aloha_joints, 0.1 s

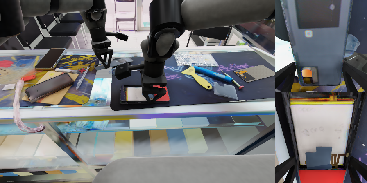R joints -95 29 -82 -115 51 66 -39, 377 14 18, 0 4 -100, 100 3 0, 75. L joints -89 26 -83 -58 25 42 -86, 543 186 24, -24 -10 -97, -90 -35 26, 71. Torso joints 680. Base. Camera 65 62 356, 68 -1 -73, -2 -100 0
[-1.562, 0.452, -1.453, -1.018, 0.431, 0.725, -1.498, 0.79, -1.660, 0.504, -1.426, -2.003, 0.882, 1.154, -0.673, 0.83, 0.680, 0.000, 0.000, 0.000]

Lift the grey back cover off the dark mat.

[-1.562, 0.452, -1.453, -1.018, 0.431, 0.725, -1.498, 0.73, -1.667, 0.503, -1.426, -2.002, 0.882, 1.154, -0.688, 0.77, 0.680, 0.000, 0.000, 0.000]
